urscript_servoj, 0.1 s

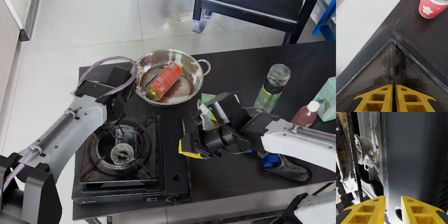R joints 32 80 45 -18 -33 51, 239 -42 124, 14 73 -66, -8 -66 -75, 15. L joints -30 99 83 -62 -27 -63, 351 185 152, 38 31 -87, 59 -80 -2, 2. Camera -88 66 826, 55 -10 -83, -18 -98 0
servoj([0.5586, 1.3921, 0.7876, -0.3177, -0.5679, 0.8970]) # right
rq_move(215) # right
servoj([-0.5209, 1.7331, 1.4497, -1.0803, -0.4639, -1.1002]) # left
rq_move(249) # left

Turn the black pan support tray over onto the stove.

servoj([0.5195, 1.3374, 0.8054, -0.3370, -0.6118, 0.9186]) # right
rq_move(174) # right
rq_move(255) # left
